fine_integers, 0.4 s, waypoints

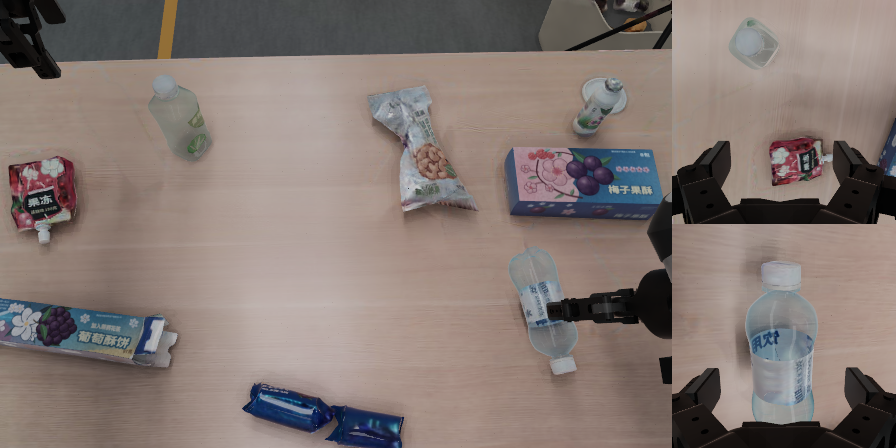R 314 -313 87, 21 40 -89, -12 92 38, 85. L 585 296 298, 0 0 -100, -100 -9 0, 70. Camera 141 -1 772, 41 -1 -91, -4 -100 -1
31414,-31269,8685,-1056,28499,5876,8493,58480,29645,29797,23137,-21197,43,6985

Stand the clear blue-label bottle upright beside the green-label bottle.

31331,-29089,3054,-991,28489,5750,8492,58486,29542,29796,23108,-21188,81,6971
